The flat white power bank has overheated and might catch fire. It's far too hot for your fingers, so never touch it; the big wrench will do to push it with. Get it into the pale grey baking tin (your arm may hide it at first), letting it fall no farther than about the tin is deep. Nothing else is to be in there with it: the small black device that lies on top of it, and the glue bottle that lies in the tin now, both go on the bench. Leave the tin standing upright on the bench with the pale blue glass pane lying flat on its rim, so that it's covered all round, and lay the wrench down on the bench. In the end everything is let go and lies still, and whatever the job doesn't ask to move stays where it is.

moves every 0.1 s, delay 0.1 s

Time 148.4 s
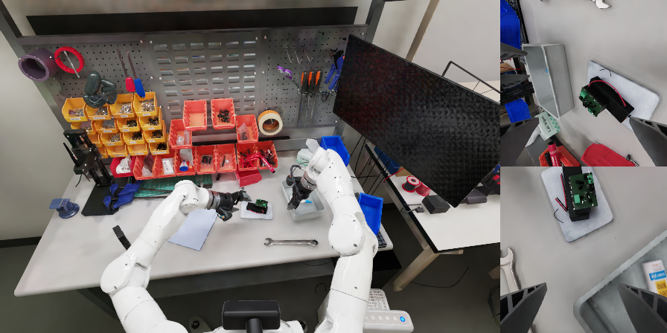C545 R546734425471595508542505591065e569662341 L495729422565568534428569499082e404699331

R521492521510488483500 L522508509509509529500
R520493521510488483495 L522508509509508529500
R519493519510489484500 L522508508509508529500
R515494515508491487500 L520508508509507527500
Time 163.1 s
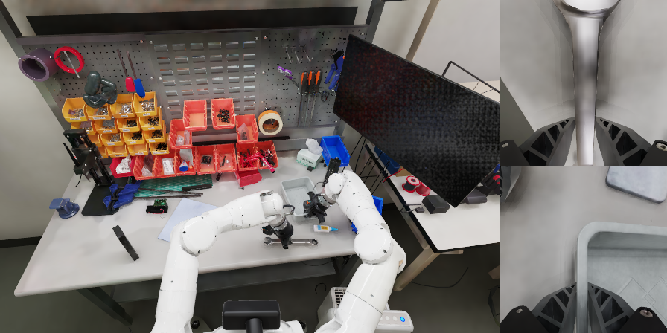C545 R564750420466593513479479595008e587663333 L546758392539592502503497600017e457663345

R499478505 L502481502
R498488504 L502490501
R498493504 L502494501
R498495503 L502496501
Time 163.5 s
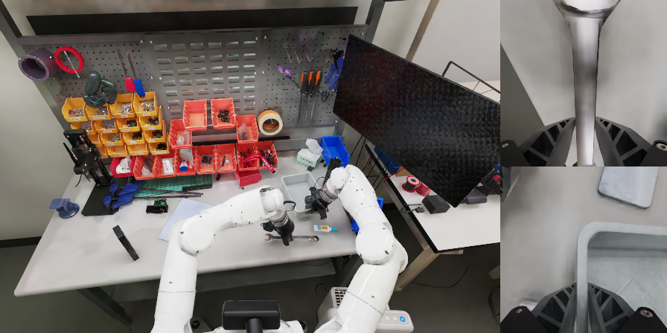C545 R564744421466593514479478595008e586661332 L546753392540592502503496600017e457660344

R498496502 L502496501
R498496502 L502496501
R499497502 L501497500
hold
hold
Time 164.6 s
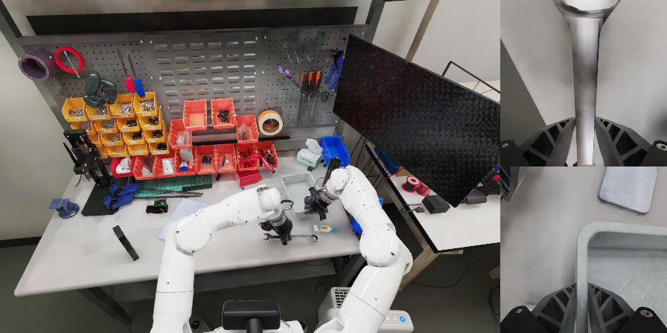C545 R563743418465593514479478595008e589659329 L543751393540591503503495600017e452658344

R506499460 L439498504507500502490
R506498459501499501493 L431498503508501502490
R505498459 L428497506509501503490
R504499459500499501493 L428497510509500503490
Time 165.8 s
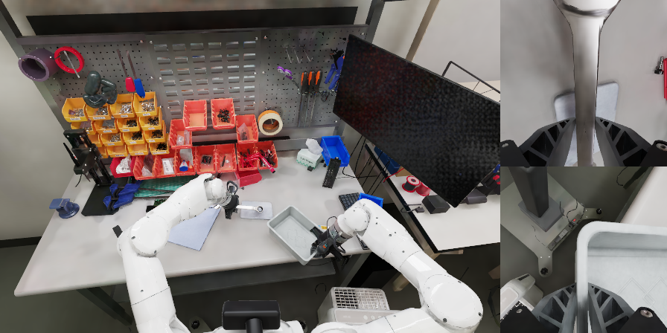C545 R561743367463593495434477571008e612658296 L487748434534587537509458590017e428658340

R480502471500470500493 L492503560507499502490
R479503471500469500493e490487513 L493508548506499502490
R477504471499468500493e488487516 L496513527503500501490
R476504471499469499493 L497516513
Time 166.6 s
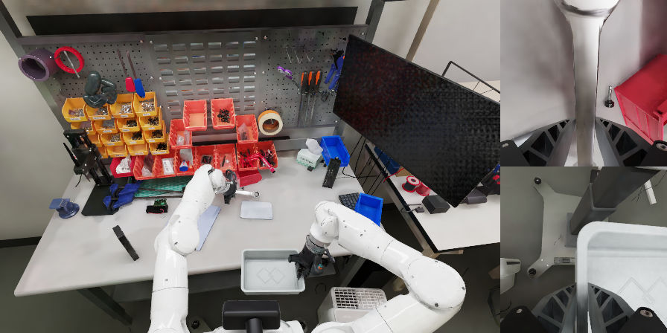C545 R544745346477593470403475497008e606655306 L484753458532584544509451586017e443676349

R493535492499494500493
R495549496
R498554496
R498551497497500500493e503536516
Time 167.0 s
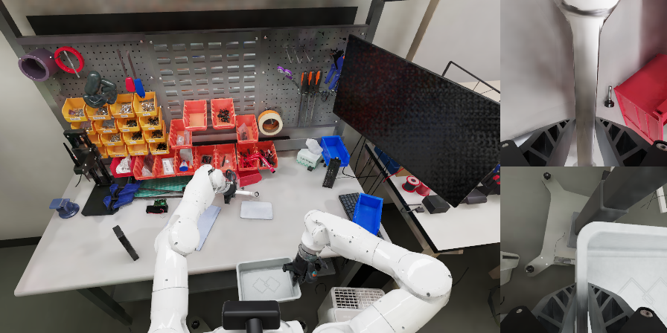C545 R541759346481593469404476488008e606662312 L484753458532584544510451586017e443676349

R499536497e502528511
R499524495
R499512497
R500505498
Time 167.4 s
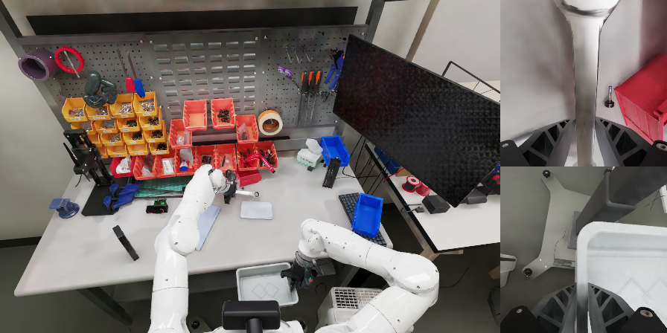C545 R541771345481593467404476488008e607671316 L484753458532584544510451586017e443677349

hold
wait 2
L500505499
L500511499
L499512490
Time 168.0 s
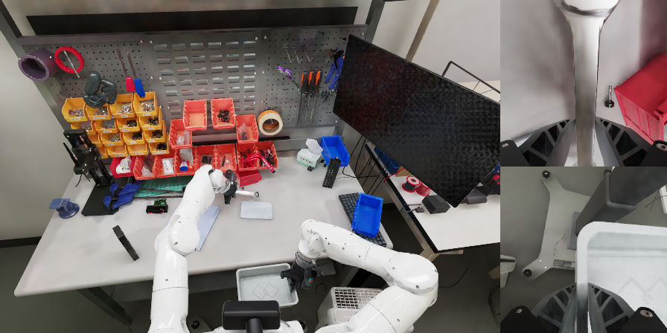C545 R541772345481592467404476489008e607671317 L484754458532583544510450586017e443676348

L498509482499501500490
L497502473498502500490
L497500469498502501490
L497501465497503501490
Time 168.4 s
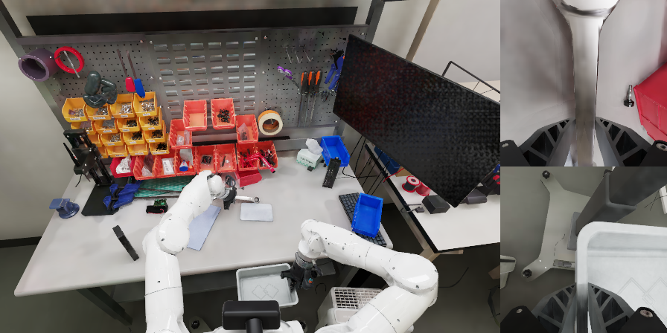C545 R541772345481592467404476489008e607671317 L483756450533584543511451587017e435670346

L498501465497503500490
L497501465497503500490
L497501465497503501490
L498501472498502501490
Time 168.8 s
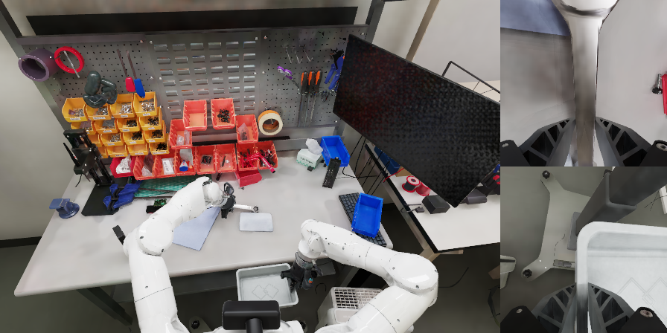C545 R541772345481592467404476489008e607671317 L482756437534586539514455588017e426663342

L498501480
L498501490
L499501496
hold
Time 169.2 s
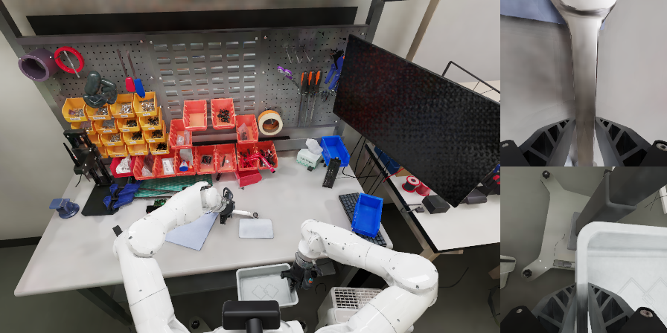C545 R541772345481592467404476489008e607671317 L482757430534586537516456588017e422659339

hold
R499500500 L499500492499500500490
R498500500 L498500486498501500490
R496500501 L498500476497501500490
R493500501 L498500468497501501490
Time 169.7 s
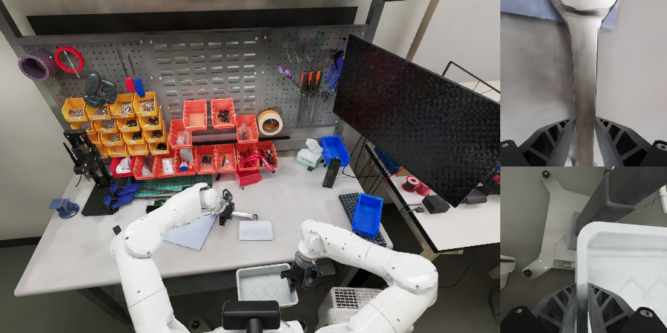C545 R541772345481592467404476489008e606671317 L481756427534587536516457589017e420658337

R490499501 L498501464497501501490
R489499501 L498501464496501500490
R490499502 L498501465496501500490
R491500501 L498500465497501500490
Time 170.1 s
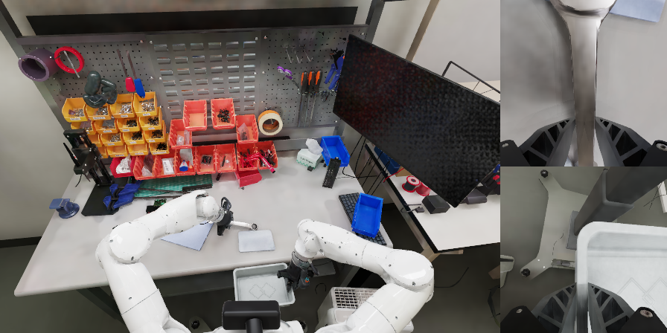C545 R537772346481592467404476489008e605671319 L480757413534589532517461591017e415654332

R494500501 L499500471
R496499500499500500493 L499500478498500500490
R497499500 L500500489
L501500496
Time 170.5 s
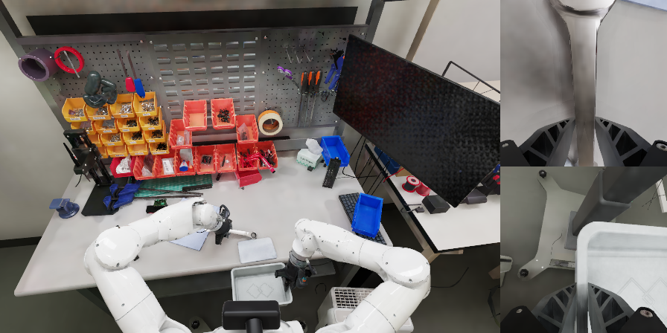C545 R535772346481592466404476489008e603670321 L479757403533590529518464591017e410651327

hold
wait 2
R503500501 L502500496499503500490
R507500501 L504500493499506500490
R509500501 L510500485498513501490
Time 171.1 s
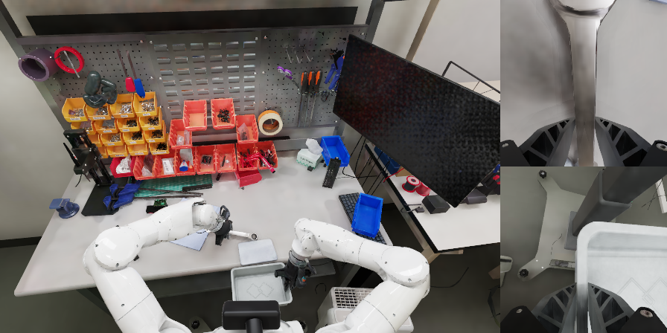C545 R536772346481592466404476489008e603670321 L480757402535590527520465591017e410651327

R510500501 L514500479497519501490
R506499501 L515500472497519501490
R503499501 L513499470498516501490
L511499474499511501490
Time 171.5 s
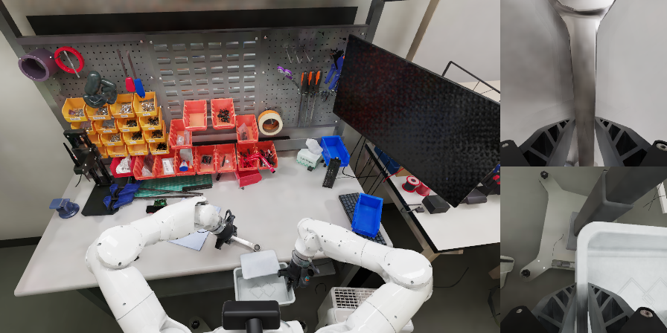C545 R538772346481592466404476489008e604671319 L485757392538591515542468585017e412650328

L507498483500507501490
L504497493500503500490
L502498499
L501499501
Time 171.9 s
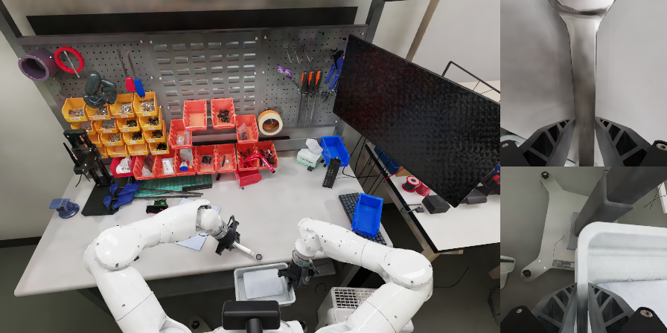C545 R539772346481592466403476489008e605671319 L487757386538592511549470582017e412649327

L501499501
hold
hold
R500494499 L501497504500497499490
R500488498 L500496507499493499490
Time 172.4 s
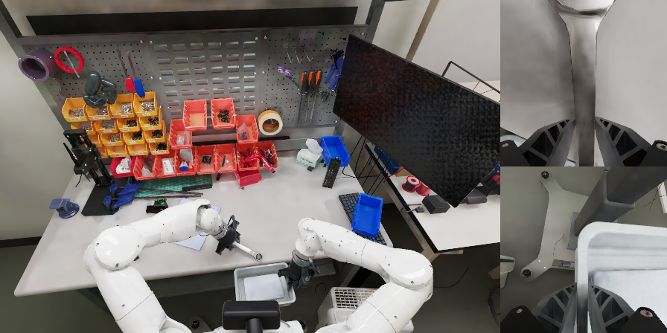C545 R538771346481592466404476489008e605670319 L487756386539591511548470582017e412649327

R501477498 L498492517498484497490
R502469498 L498489524498477496490
R502470501 L498490526498477496490
R503475502501502500493 L499493523498481496490
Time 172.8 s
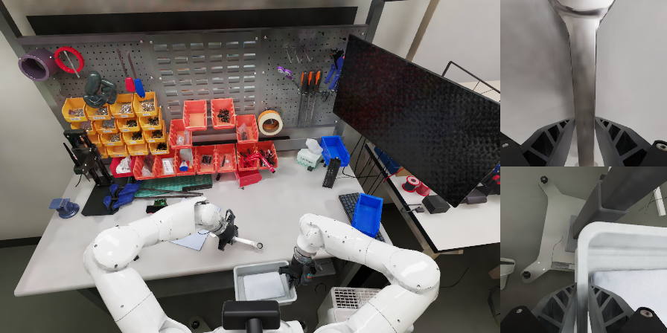C545 R539762345480592466404475489008e605666316 L486753393539590518525471592017e411650327

R504470504500504500493e503490489 L498496526497478496490
R505463505500505499493e502486487 L498498528497474496490
R503471511502509500493 L498501534496470495490
R502483512502513500493 L498503538496466494490
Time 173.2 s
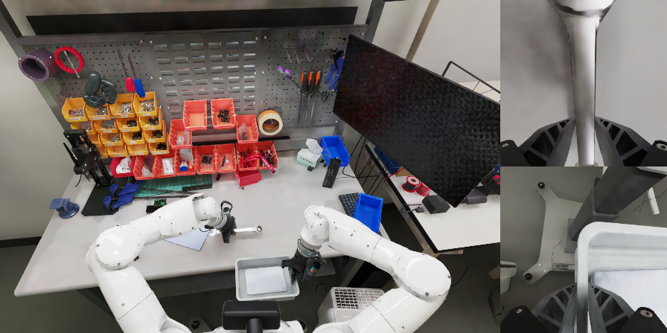C545 R540750346478592466403475495008e606661312 L485752404536589527490475596017e412652329

R501493512501523499493 L497504542496464494490
R499496513501530499493 L498504541495464494490
R498497514501533500493 L498504542495464494490
R497499514501533501493 L498504542496464494490
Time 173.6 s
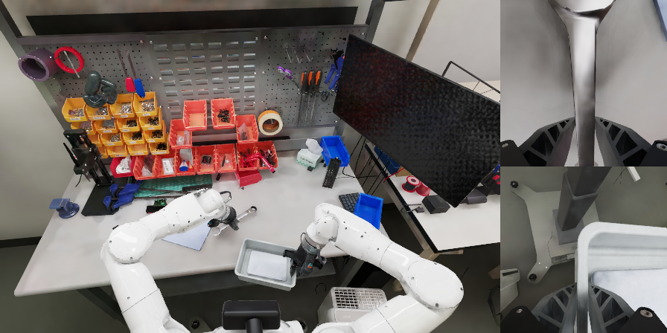C545 R539747351470593477407477529008e609661306 L483754420526589537440485579017e416659335

R497499515501533501493 L499504537497467494490
R497500515501533500493e507502485 L499504532497470495490
R496500516501533500493e504500488 L499507523497479497490
R496500517501533500493 L500509518498487498490
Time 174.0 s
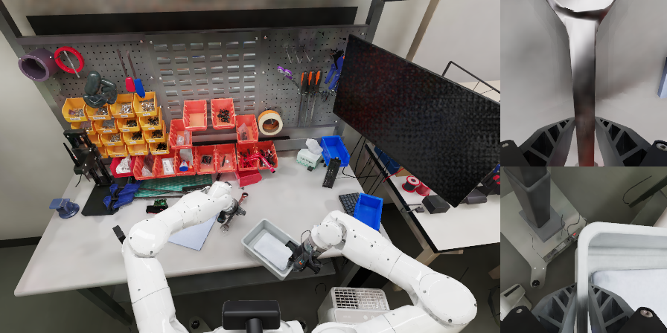C545 R538747358462593496432476569008e613663300 L482757434515590541411495544017e424665342

R491501524501531500493 L499512510500494499490
R487502530500530500493 L500514505
R485504532500528499493 L500510501
R484506532500527498493 L499505500
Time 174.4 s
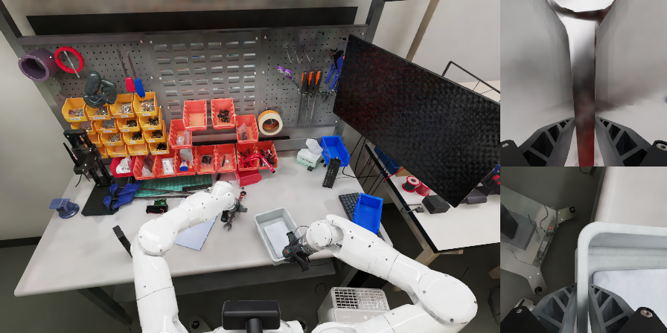C545 R534747369464592514472475592008e611661301 L482761438513590542407497537017e428668344

R487509524500519498493 Le505494500
R490512516500512498493 Le506493500
R495515507500506499493
R498516502
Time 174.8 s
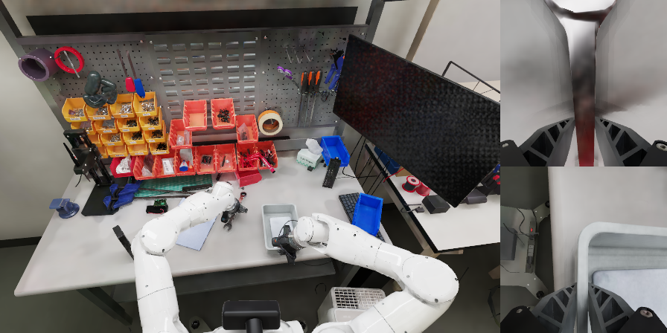C545 R529750378470592523496475597008e606658309 L482761438514590542407497537017e429667344

R500511500
R501505499
hold
hold
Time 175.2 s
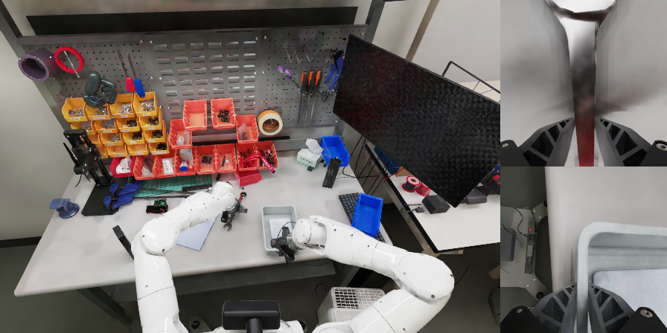C545 R528753378470592523497475597008e605659311 L482761438513590542407496537017e429667344

hold
hold
hold
hold
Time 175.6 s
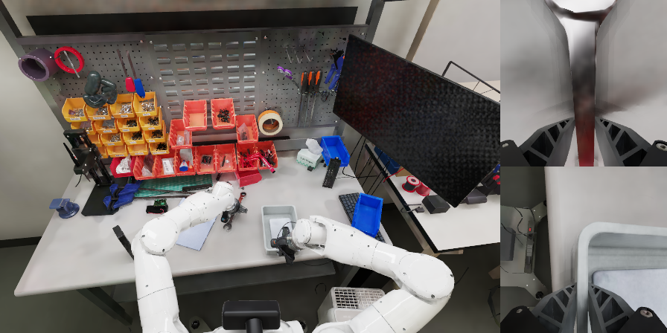C545 R529753378470592523497474597008e605659311 L482761438513590542407496537017e429667344

hold
R500501500500500500517 L500500500500500500516
R500501500500500500517 L500500500500500500516
R500501500500500500513 L500500500500500500514
L502499500
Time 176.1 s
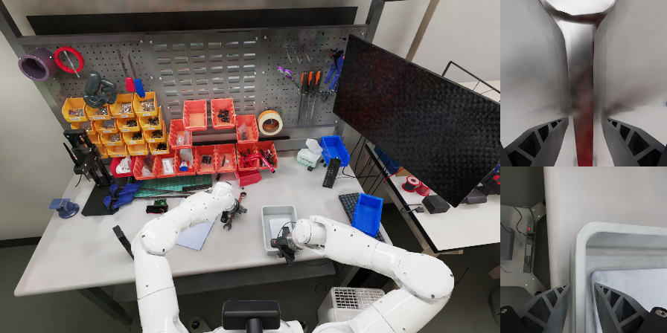C545 R529753378470592524497474596022e605659311 L482762438513590542407496537031e429667344

L502499500
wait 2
R500498499 L501492500
R501497499 L501485500
R502493498 L498471502
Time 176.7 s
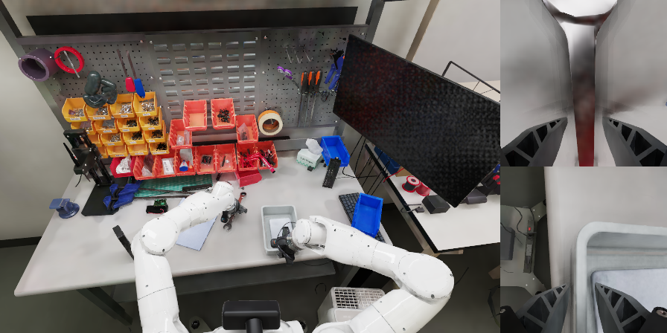C545 R529753378470593524496474597023e606659311 L482760438513590542407496537032e429666344

R503490498 L495462502
R505485498 L488467505
R507482497 L482477505500499500500
R508479497 L463489507498498500513e491492494
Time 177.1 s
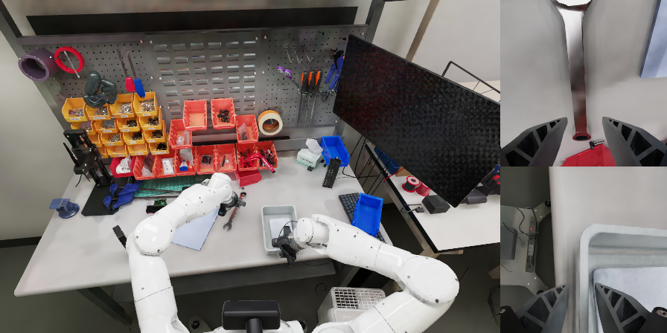C545 R530749377470593523496475597023e607658308 L479749438513590542407496537032e427661341

R508477496 L448493511498497499513e488495493
R508477496500500500506 L430497514498496500519
R507479497501500500506 L426498513498496500512
R506483499 L433498512498496500515
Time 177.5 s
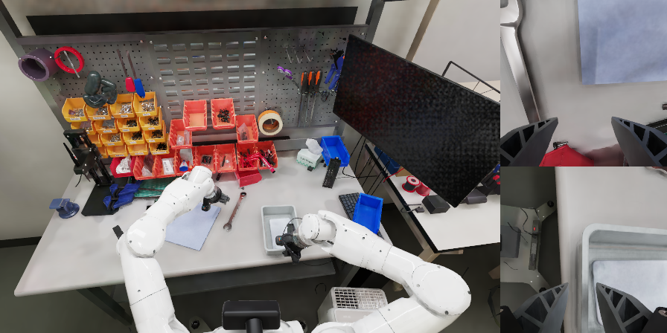C545 R533741374470593523495475597026e608657304 L459746442513591539406499535052e423661339

R505486498 L441499510498496500509
R504491498 L460499507499498500508
R503494499 L472500505e506498502
R502498500 L488501502e507496502
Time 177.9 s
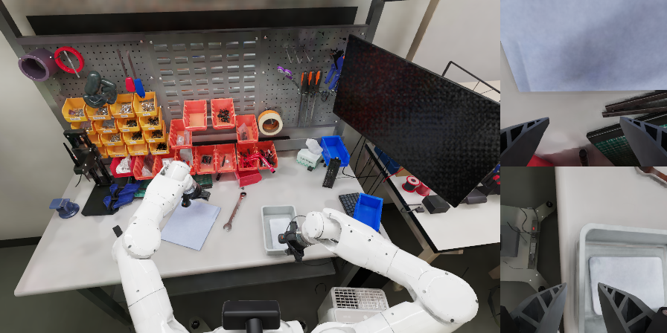C545 R534737374470592524496474596028e609656301 L439746445512592537405500532065e420663339

R501499500 L493499501
L498499500
hold
hold
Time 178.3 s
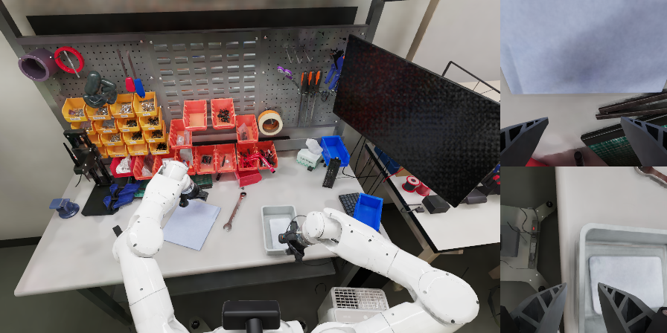C545 R534736374470592524496474596028e610657300 L437746446512592537405499532066e421663340

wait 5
R497500500501498501500 L501506502
R494500499503496501500 L502513505
R487501498507489503500 L503527509
R480501496510484504500 L505536513
R476502495512481505500 L504536512
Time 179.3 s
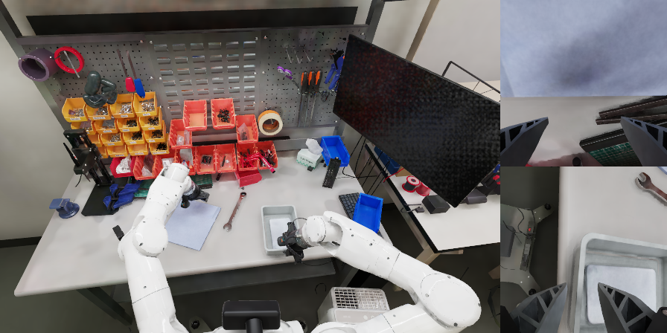C545 R531736373465590527486467593028e611659299 L438753449512592538405500531066e424667342

R473503494513478506500 L504531511
R472504493513477507500 L498518500498497500500e509508504
R472504493513477507500 L494509488497496501500e497491498
R472504493514477506500 L485501475495493502500
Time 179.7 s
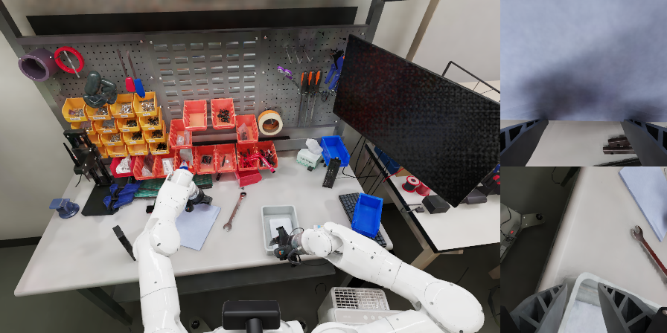C545 R519736372449580530462447576028e614664296 L439763450512592536404501529066e428674345

R473505493514477506500 L484502464493491501500
R473506491513477506500 L485502459493491501500
R474508492513478506500 L488501459493492501500
R474509492513478506500 L488501459492492500500e486476484
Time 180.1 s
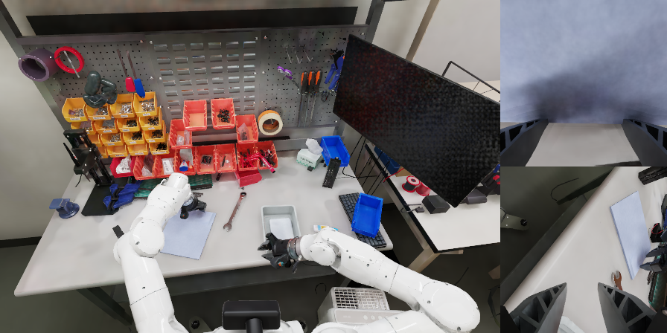C545 R508737370432569526446429545028e615668298 L432763437505595530401500517066e420665340

R475511491512477506500 L485502459492491500500e490477485
R479510492510480504500 L481501459493491502500
R483509494509484503500 L481502459493491502500
R480508493507492506500 L487501466494493501500
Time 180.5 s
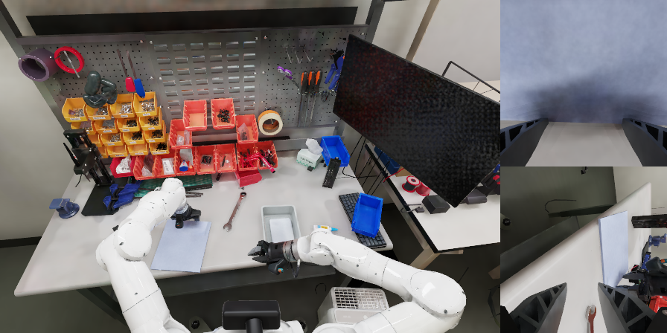C545 R498739367421559516443419515028e613669304 L425763421501598521400500503066e415657333

R478511492503500508500 L490501473495494501500
R468516485502504512500 L494491490499497501500
R461520482503506516500 L497481503503500500500
R455529473503507519500 L498472511506500500500e504483492
